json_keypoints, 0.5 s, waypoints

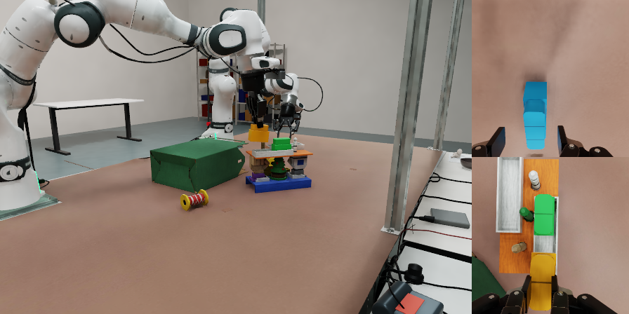R 534 40 239, 8 13 -99, 79 -61 -1, 24. L 338 611 87, 15 -48 -87, 95 30 0, 60. Camera 1120 -907 397, -57 79 -24, 81 58 0
{"right": {"points": [524.0, 24.7, 357.3, 516.2, 53.5, 239.0, 551.2, 26.4, 238.4]}, "left": {"points": [320.1, 668.5, 190.3, 376.0, 623.0, 86.4, 299.5, 599.0, 86.6]}}

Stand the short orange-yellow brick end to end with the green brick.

{"right": {"points": [528.1, 31.3, 328.3, 531.6, 51.9, 209.7, 547.3, 39.5, 209.7]}, "left": {"points": [319.2, 668.2, 192.7, 375.5, 623.0, 88.8, 299.1, 598.9, 88.7]}}
